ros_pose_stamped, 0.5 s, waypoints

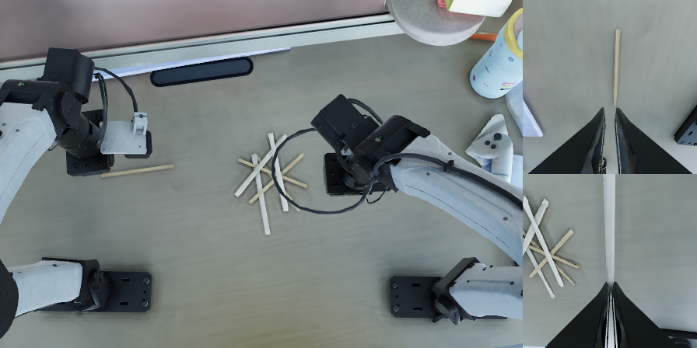R 194 -130 59, 7 7 -100, 7 -100 -6, 7. L 230 291 74, 1 -2 -100, -99 -15 -1, 16. Camera 1 -1 856, 25 2 -97, 2 -100 -2
right_pose: {position: {x: 0.1944, y: -0.1302, z: 0.0591}, orientation: {x: -0.998, y: -0.036, z: -0.034, w: 0.033}}
right_gripper: {position: 0.0074}
left_pose: {position: {x: 0.2303, y: 0.2914, z: 0.0737}, orientation: {x: 0.760, y: -0.650, z: 0.011, w: 0.006}}
left_gripper: {position: 0.0161}

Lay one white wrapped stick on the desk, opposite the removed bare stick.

right_pose: {position: {x: 0.1988, y: -0.2156, z: 0.0390}, orientation: {x: -0.994, y: 0.104, z: -0.018, w: 0.007}}
right_gripper: {position: 0.0022}
left_pose: {position: {x: 0.2303, y: 0.2912, z: 0.0736}, orientation: {x: 0.760, y: -0.650, z: 0.011, w: 0.006}}
left_gripper: {position: 0.0153}
